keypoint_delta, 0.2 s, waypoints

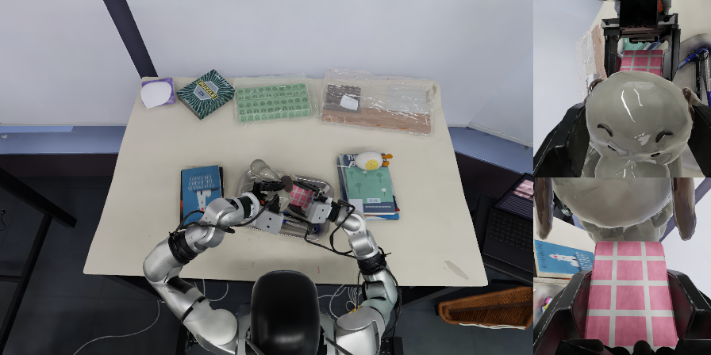R 44 813 371, -88 0 47, 38 -59 72, 50. L 14 767 338, 71 55 44, -23 77 -59, 63. Camera 1052, -2 89 45, 100 2 0

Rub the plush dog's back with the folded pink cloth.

R489513524516476530484525469 L505500497511469517495530469
